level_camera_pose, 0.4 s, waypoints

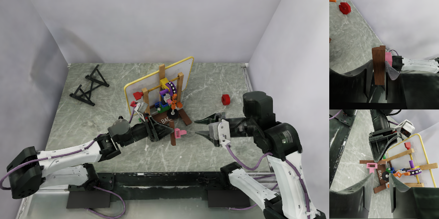R 118 588 284, -93 35 10, -14 -60 79, 29. L 27 712 339, 89 1 45, 31 -73 -60, 22. Camera 963, 1 86 51, 100 -1 0
R529647321407535510486440579029 L507678335589501545531427440022

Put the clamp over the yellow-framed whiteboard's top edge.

R529647321407535510486440579030 L501659328591468525489422438000
